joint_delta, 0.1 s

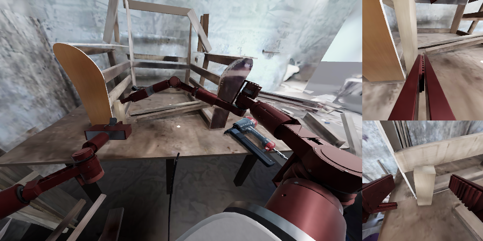R joints 5 54 15 -67 116 43 -26, 778 -161 238, 55 74 -40, 76 -63 -13, 84. L joints 6 85 -3 -85 -8 52 -77, 700 -89 137, 83 -49 -26, -51 -86 0, 0. Base. Head -36 33. Camera 86 -31 508, 67 -52 -53, -58 -81 6

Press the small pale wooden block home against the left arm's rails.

R525471501476507519515499 L486486487451481536510500 B500500500
